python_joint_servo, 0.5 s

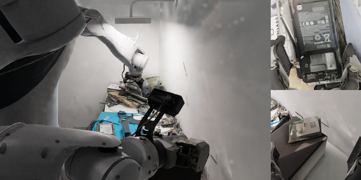R joints -143 -85 127 -131 -65 -38 -1, 254 -343 193, 94 25 -25, 26 -97 -1, 121. L joints 1 -84 80 -30 -89 43 -15, 604 429 70, 30 62 -72, 62 -70 -35, 88. Camera -85 -668 483, 51 80 -33, 84 -54 0
right.servo_j([-2.497, -1.486, 2.216, -2.284, -1.128, -0.660, -0.015])
right.gripper.move(0.121)
left.servo_j([0.009, -1.473, 1.389, -0.531, -1.558, 0.750, -0.259])
left.gripper.move(0.088)

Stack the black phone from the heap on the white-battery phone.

left.servo_j([0.063, -1.481, 1.402, -0.463, -1.555, 0.740, -0.280])
